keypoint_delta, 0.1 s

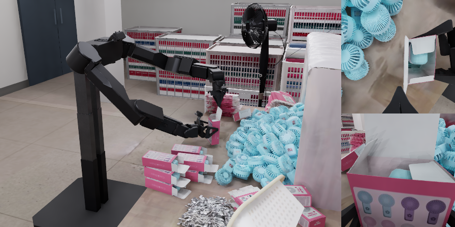R 234 754 1847, 93 1 37, 37 1 -93, 78. L 268 647 1890, 8 94 -32, -98 1 -22, 0. Camera 866, 0 34 94, 100 0 0

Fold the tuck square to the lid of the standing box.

R499501499504500493499499501 L488503496498499497499499496
